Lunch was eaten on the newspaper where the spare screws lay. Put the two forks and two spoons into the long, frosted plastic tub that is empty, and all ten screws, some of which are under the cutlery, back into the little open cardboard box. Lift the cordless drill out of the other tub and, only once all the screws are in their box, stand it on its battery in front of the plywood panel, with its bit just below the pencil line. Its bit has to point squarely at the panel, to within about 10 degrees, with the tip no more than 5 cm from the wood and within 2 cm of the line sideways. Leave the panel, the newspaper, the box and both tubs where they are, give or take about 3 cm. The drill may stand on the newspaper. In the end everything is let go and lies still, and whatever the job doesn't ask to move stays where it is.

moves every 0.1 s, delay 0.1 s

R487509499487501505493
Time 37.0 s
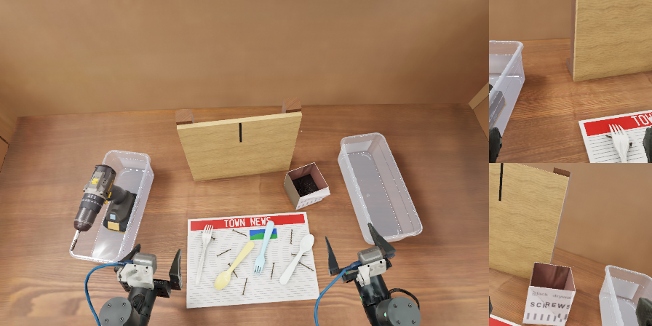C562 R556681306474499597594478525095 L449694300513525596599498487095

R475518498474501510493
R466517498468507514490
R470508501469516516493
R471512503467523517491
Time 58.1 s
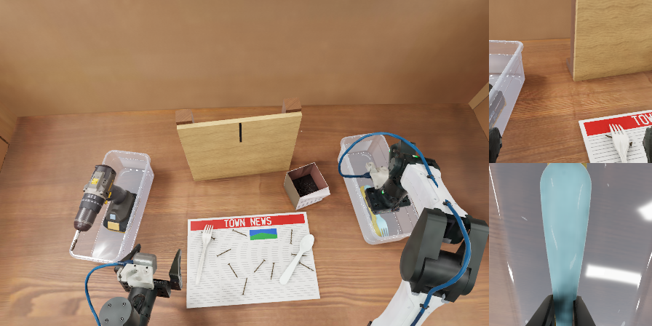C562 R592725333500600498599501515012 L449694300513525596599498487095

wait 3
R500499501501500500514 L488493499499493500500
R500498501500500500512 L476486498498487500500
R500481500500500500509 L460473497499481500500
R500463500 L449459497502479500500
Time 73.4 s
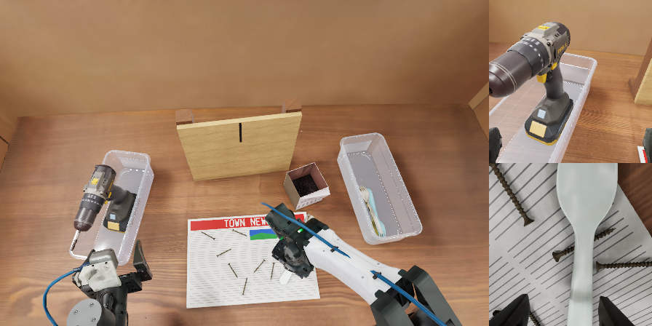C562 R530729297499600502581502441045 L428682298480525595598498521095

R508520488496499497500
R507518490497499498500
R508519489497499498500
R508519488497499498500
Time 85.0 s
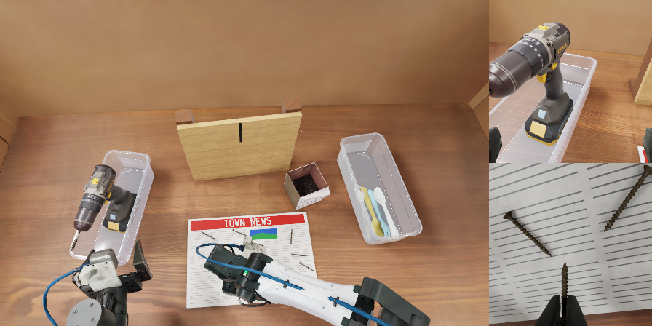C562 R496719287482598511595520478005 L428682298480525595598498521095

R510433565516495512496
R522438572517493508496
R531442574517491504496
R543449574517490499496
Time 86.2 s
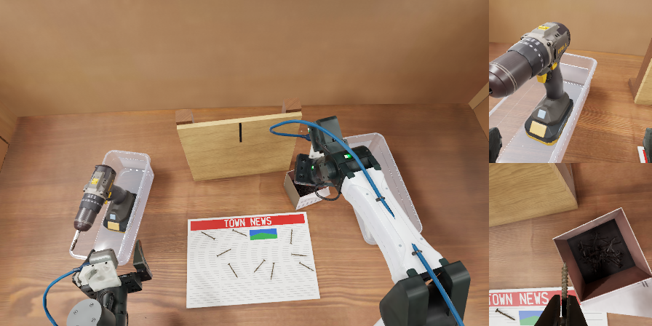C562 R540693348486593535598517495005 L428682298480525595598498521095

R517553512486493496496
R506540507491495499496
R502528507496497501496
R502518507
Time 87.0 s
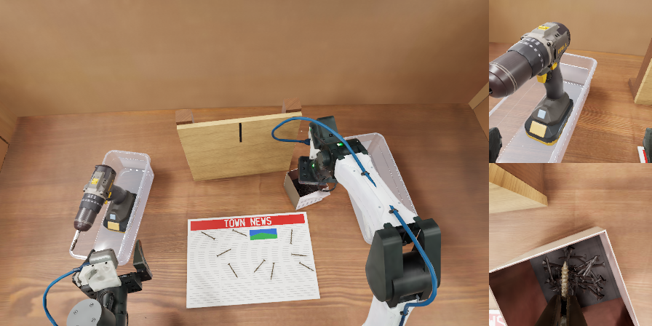C562 R543709352488596526599512499005 L428682298480525595598498521095

R505513497496500501496
R505513497496500501496
R505512497496500501496
R504510497
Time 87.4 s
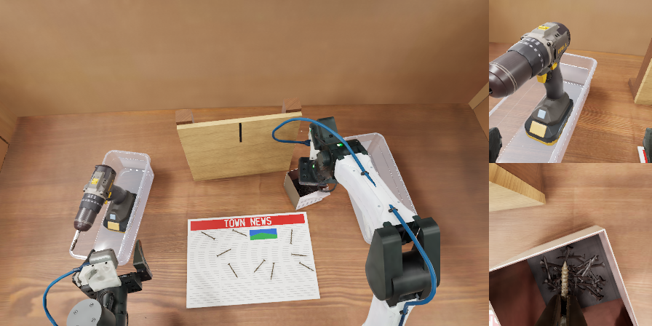C562 R544711352488596524599513499005 L428682298480525595598498521095

R502506497
R500503498
R500502498
hold
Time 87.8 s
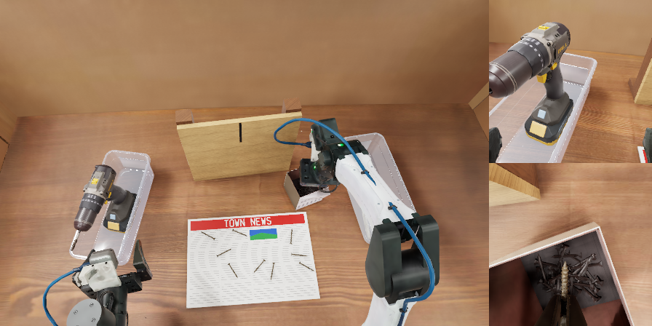C562 R544712352487597523599513499005 L428682298480525595598498521095

hold
hold
hold
R500510502
R501521504
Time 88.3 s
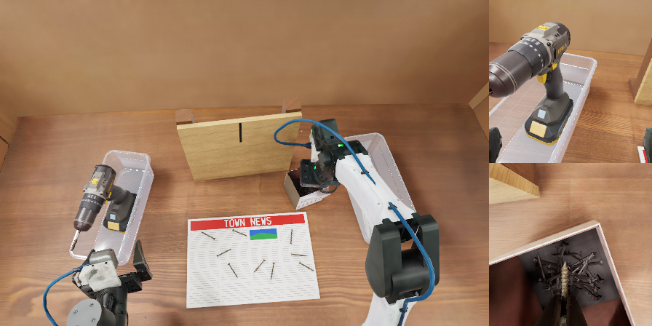C562 R544713352487597523599513499005 L428682298480525595598498521095

R501519503
R501511500
R500501501501500500514
R499497503502500500510
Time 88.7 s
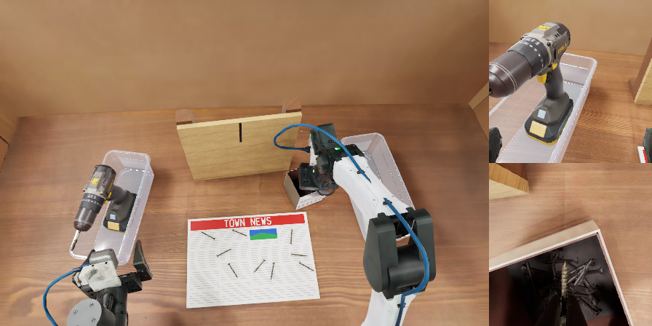C562 R545718352488597521599513498008 L428682298480525595598498521095

R499497502502500500506
R500497501
R500498501
R500498501
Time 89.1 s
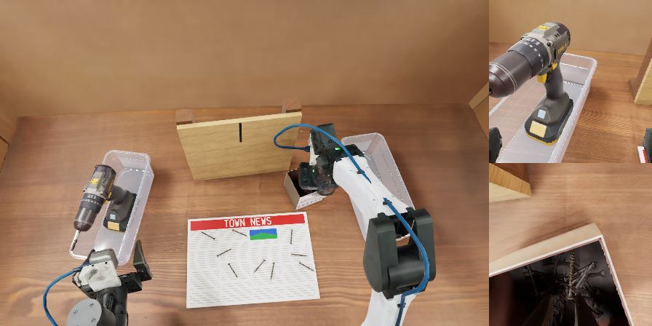C562 R544718352487597522599514499015 L428682298480525595598498521095

R500497501
R500466503509501501500
R500434506517501502500
R496414504522501504500
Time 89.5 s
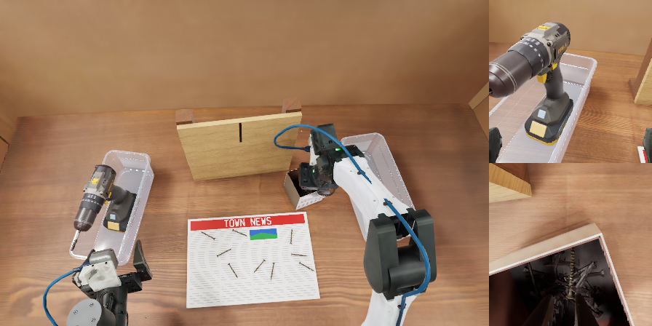C562 R545714352486596526599514499015 L428682298480525595598498521095

R493407501523502505500
R478431485514507508500
R463455471506511511500
R444484453494516515505
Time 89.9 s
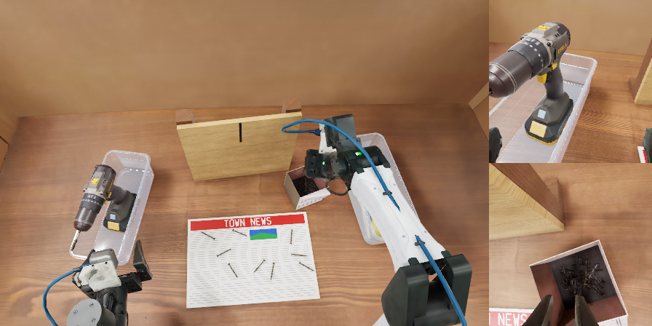C562 R540689350481587545598522499015 L428682298480525595598498521095

R438502443487521517505
R439519434480527515508
R443530429476531512506
R453540426475534506509
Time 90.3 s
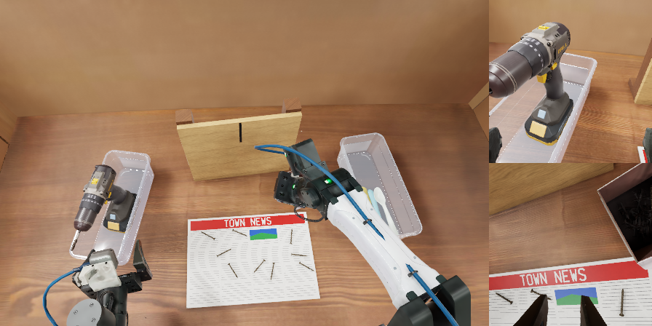C562 R518695328476592531593531479024 L428682298480525595598498521095

R462546426474536501506
R476550434477535494508
R486554441479532489506
R498556457482525485500
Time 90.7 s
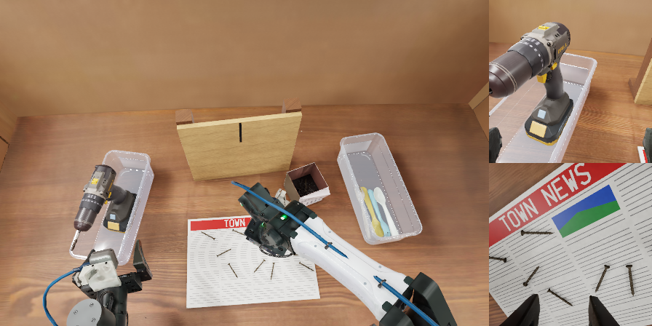C562 R507711304486598511583518448035 L428682298480525595598498521095

R505552469485519484500
R506532485492512488500
R505516493497507493500
R502504498500504496500
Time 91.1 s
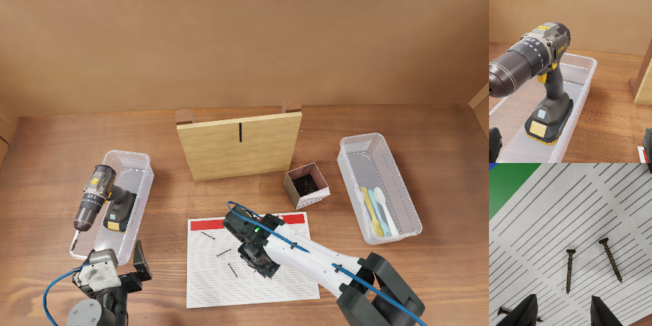C562 R508724297498600499576501435035 L428682298480525595598498521095

R501502498501502497500
R501502499501501497500
R501502499501501497500
R501502499
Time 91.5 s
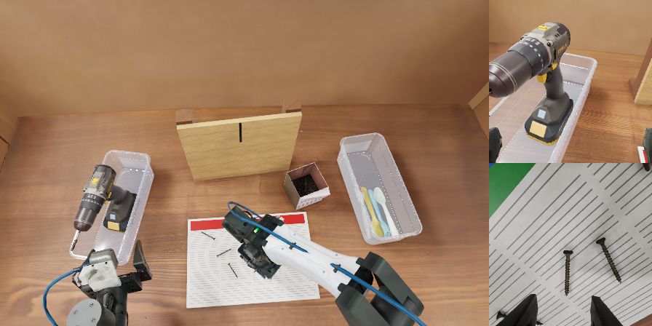C562 R508724297499600500575500434035 L428682298480525595598498521095

R501502499
hold
hold
hold
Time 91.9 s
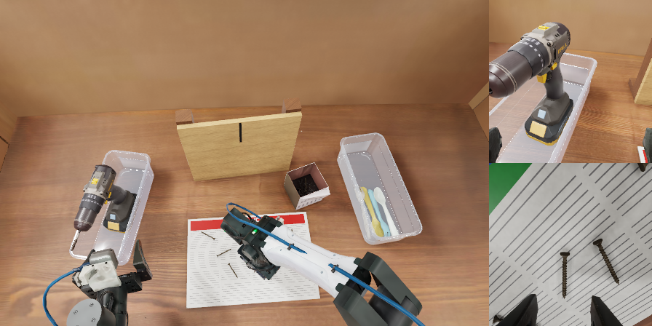C562 R509724297501600500575499433035 L428682298480525595598498521095

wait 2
R502513496
R505526492
R506527492
R505521494
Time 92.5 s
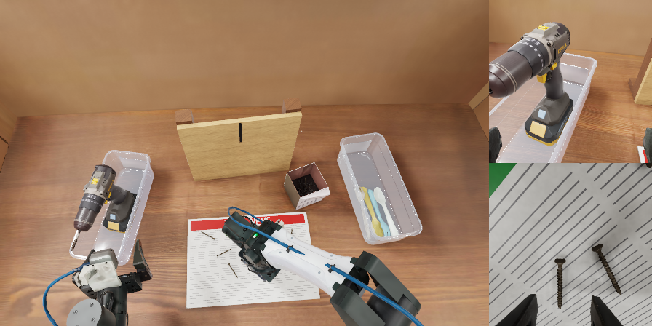C562 R510730295502600499575498434035 L428682298480525595598498521095

R501513499
R500512500
R501513499
R501517499
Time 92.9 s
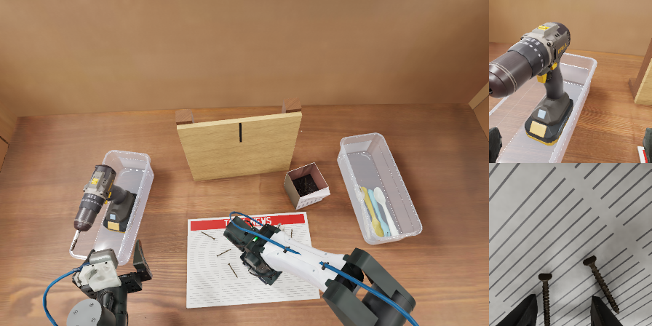C562 R510732295501600500575499434035 L428682298480525595598498521095

R502517498499500500465
R503516497498500499465
R506516494497500497488
R505514495497500498500
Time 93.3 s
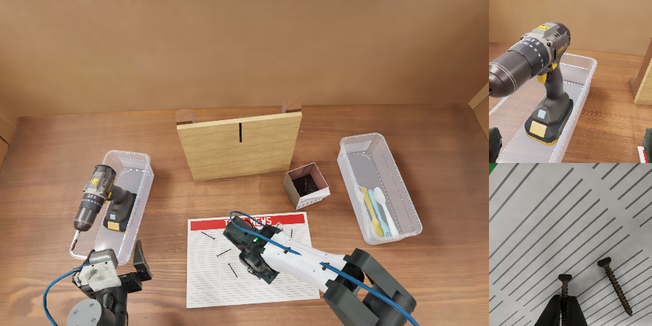C562 R509732296499600502575502434005 L428682298480525595598498521095

R507513494497500497500
R506513494497500497500
R506513494497500497496
R506513494497500497496
R506513494497500497496
R506513494497500497496
R506513494497500497496
R506513494497500497496
R506513494497500497496
R506513494497500497496
R498478507506501507496
R489443520515501516496
R492413540523504522496
R496395557527507524496
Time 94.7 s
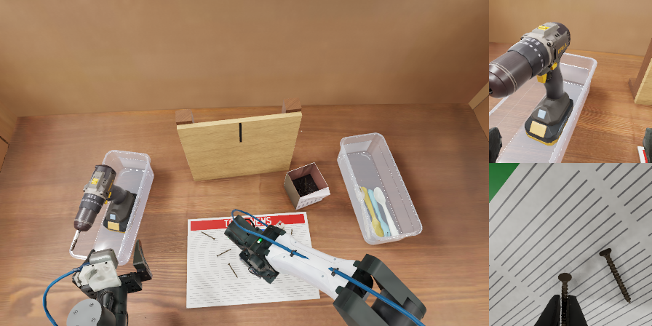C562 R507722299489599511573516434005 L428682298480525595598498521095

R514403572526511518496
R527413577524512512496
R543431577520513504496
R551441577517513500496
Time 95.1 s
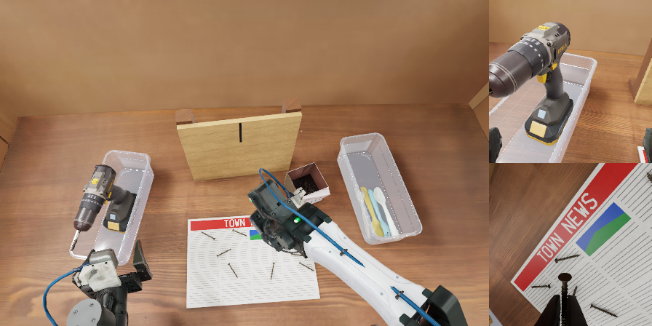C562 R514696322478591536558541429005 L428682298480525595598498521095

R557464574511513496496
R560487571505512492496
R557524558495510489496
R552545549490507489496
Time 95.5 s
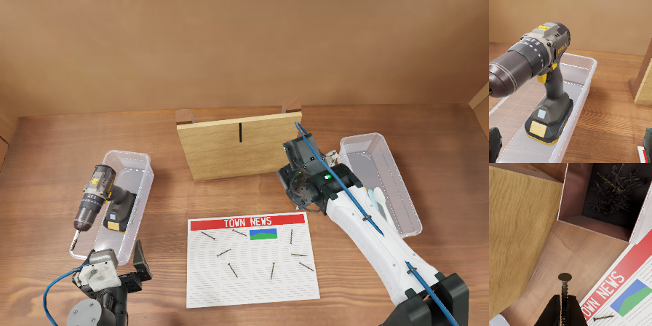C562 R532692344491590542547541422005 L428682298480525595598498521095

R536558531487504491496
R524561518486501493496
R511540512493499496496
R506521513
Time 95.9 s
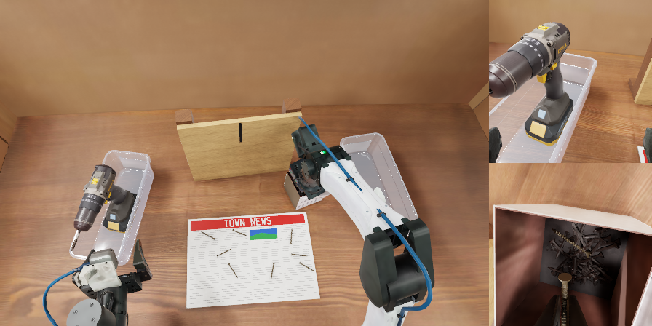C562 R541717349502598522547519414005 L428682298480525595598498521095

R505507515504499500496
R506507512504500500496
R507508508
R508506504
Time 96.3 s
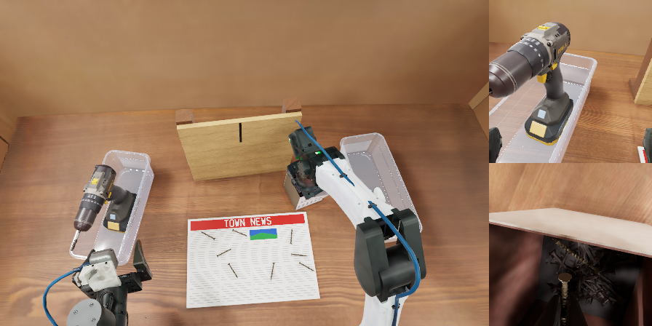C562 R540719352501597526548522415005 L428682298480525595598498521095

R508503502
R508502503
R508502503
R507502502
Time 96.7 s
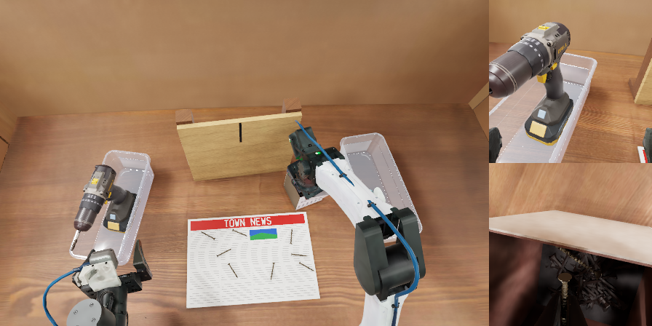C562 R541719353501597526547522415005 L428682298480525595598498521095

R504502501
hold
hold
hold
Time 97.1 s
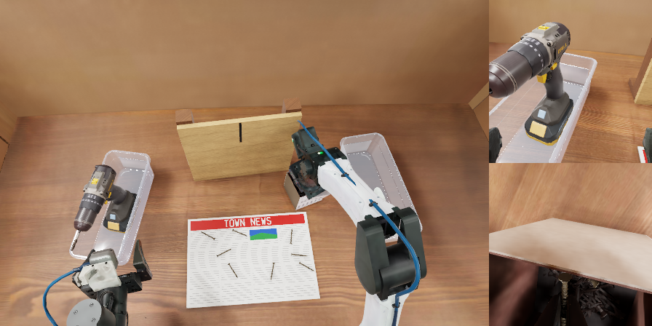C562 R542719353502597526548522415005 L428682298480525595598498521095

R500500500500500500514
R500500500500500500510
R499476503505500502506
R499453506511500503500
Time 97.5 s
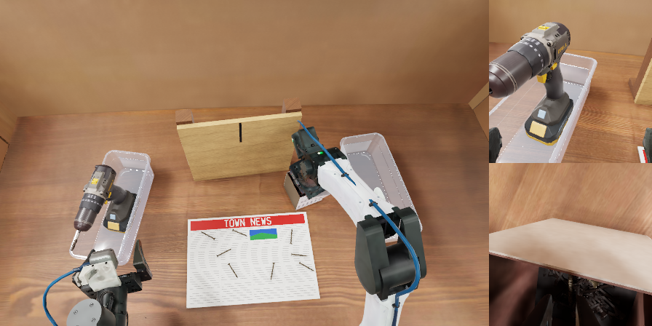C562 R542719353502597526548522415015 L428682298480525595598498521095

R496437504515499504500
R493424501518498505500
R480435484514491504500
R468453467508485502500
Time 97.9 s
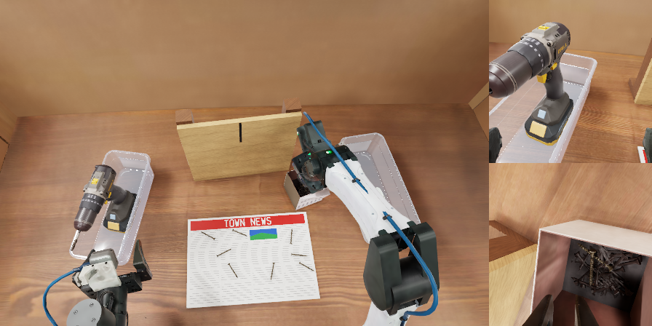C562 R541703354498592540547536420015 L428682298480525595598498521095

R454478447501476499505
R445492435497470498505
R447505423493466497508
R450512417491464496505
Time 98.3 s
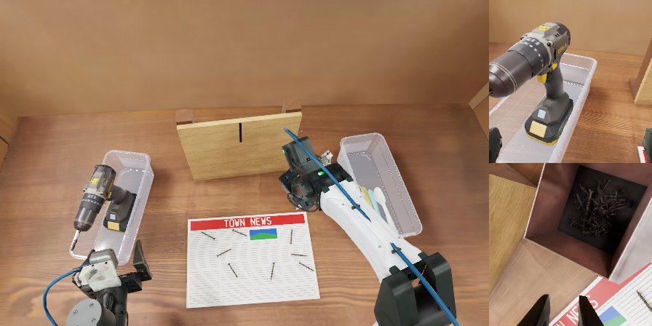C562 R527702335492594534569530434022 L428682298480525595598498521095

R459520415488464495508
R467525416487464494506
R479529425486469493508
R487530432485472493505
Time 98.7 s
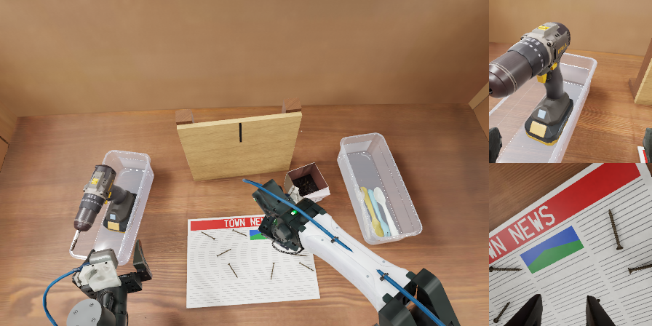C562 R518714307494599515591511460032 L428682298480525595598498521095

R494528450486480494500
R498528463487486493500
R498519477490492496500
R497508485494495499500
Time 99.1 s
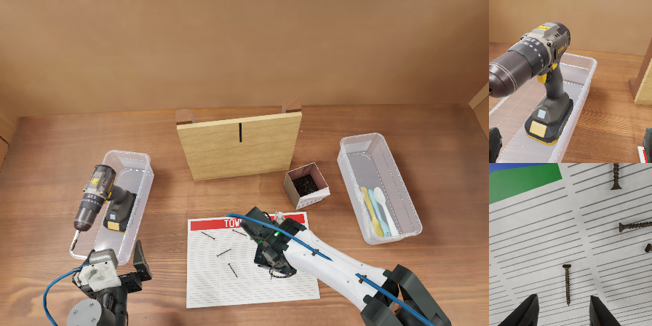C562 R519724296502600502597498475034 L428682298480525595598498521095

R494499491497497501500
R494497492498498502500
R494497492498498502500
R494497492498498502500
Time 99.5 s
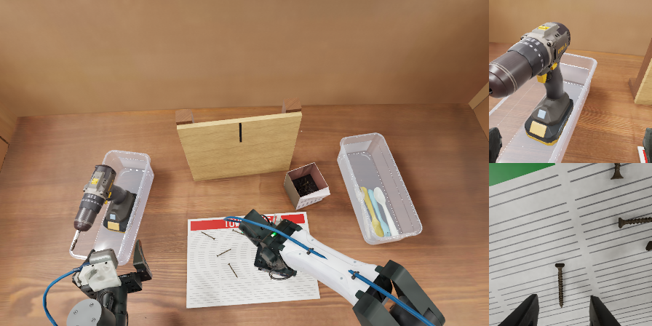C562 R518725295502600501597498476034 L428682298480525595598498521095

R495497493
R497497496
R498497498
R499497500
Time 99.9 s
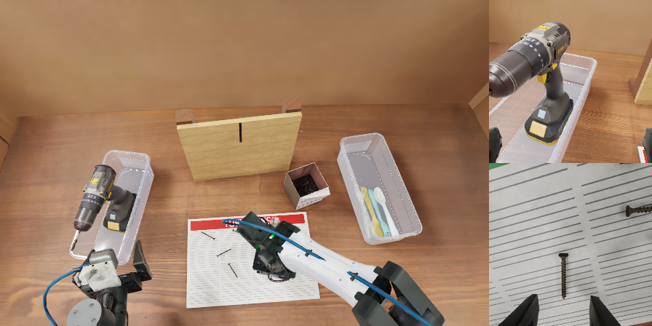C562 R517725293501600499597498477034 L428682298480525595598498521095

R499497500
R499497501
R499497501
R499498501
hold
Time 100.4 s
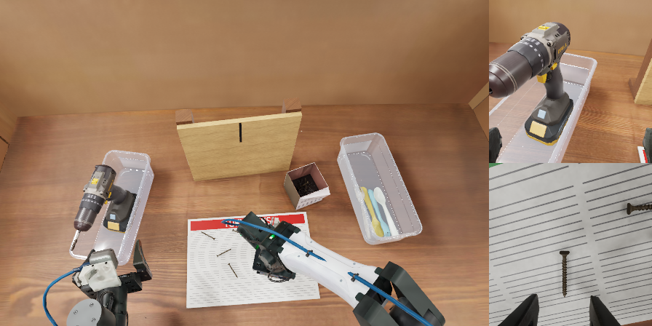C562 R517724293501600499597499478034 L428682298480525595598498521095

hold
hold
R504513496
R508526491
R509527491
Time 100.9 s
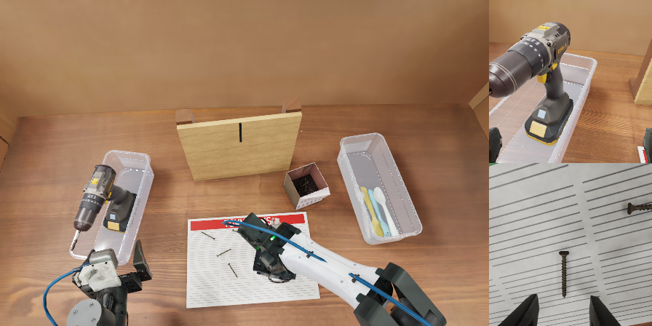C562 R518727292500600500597500478034 L428682298480525595598498521095

R506520494
R501515499
R501516499
R503519498498501498500
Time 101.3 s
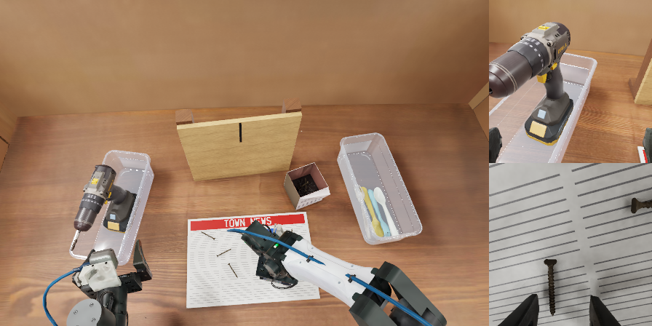C562 R519731291499600501597501478034 L428682298480525595598498521095

R504520497498501497500
R504517497497501497466
R504514497497501497466
R504514497497501497489
